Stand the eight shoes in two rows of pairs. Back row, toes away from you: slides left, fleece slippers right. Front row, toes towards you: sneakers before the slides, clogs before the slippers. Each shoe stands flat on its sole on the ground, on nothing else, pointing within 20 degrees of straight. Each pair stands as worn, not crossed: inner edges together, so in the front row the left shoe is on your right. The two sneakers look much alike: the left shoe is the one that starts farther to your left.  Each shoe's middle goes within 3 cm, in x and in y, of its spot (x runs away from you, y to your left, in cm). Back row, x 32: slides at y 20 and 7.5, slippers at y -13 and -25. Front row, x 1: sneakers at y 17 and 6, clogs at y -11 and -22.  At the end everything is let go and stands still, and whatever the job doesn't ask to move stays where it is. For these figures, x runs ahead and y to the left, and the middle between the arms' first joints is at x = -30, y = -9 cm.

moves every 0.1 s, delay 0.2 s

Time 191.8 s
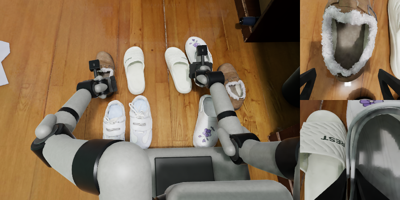C568 R554723384488573568599504514011e574661274 L448728358498586550598493516089e444631271

R501469494503469490490
R502472497504468493490
R503479495503467494490
R502482493503467494490
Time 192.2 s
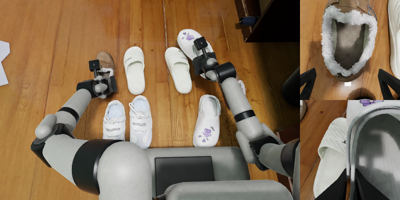C568 R552711382471573562588494548011e587660272 L448728358498586550598493516089e444631271

R501486490504467495490
R500490487504467495490
R500497483502468494490
R500501481502468493490
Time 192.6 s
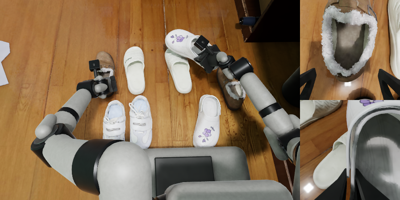C568 R550702378446572544549485586011e604649274 L448728358498586550598493516089e444631271

R498501480503468494490
R497500479503468494490
R495502477502468493490
R493503475503468492490
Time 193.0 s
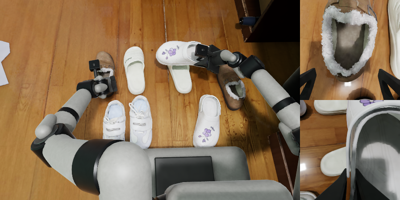C568 R550703370437576519504478598011e608641277 L448728358498586550598493516089e444631271

R492504474503469492490
R489504473503468493490
R487504473504468492490
R487503473504469491490
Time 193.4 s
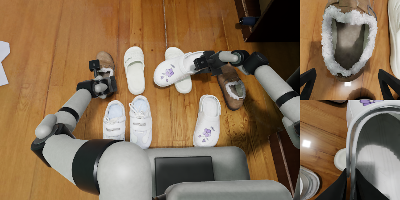C568 R548705359444583495457476587011e607637281 L448728358498586550598493516089e444631271

R488505472504469490490
R488505473504469490490
R488505473504469490490
R488506473505469489490
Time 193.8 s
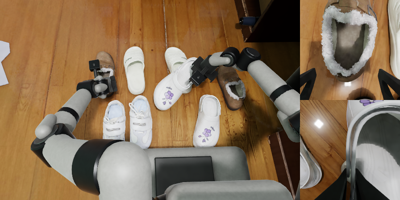C568 R544706349460590481424479561011e603635285 L448728358498586550598493516089e444631271

R488505474505470489490
R490505475505470488490
R489502479506471488490e487486511
R489501482506473488490e487484512
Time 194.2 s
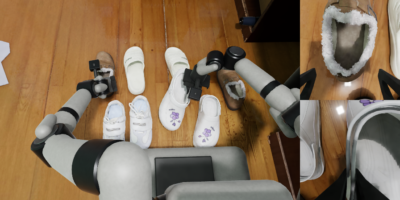C568 R542710339487596476403492521011e599633288 L448728358498586550598493516089e444631271

R492499489505479492490
R494500492504485494490
R497501494502492496490
R497501494500496499490e497495503
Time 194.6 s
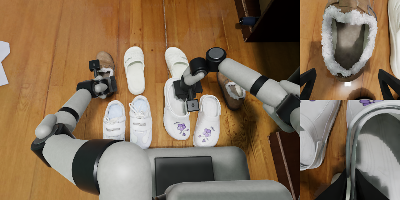C568 R539711333509598483401507488011e594629291 L448728358498586550598493516089e444631271

R499501497e499494502
hold
R501502498
R500501497
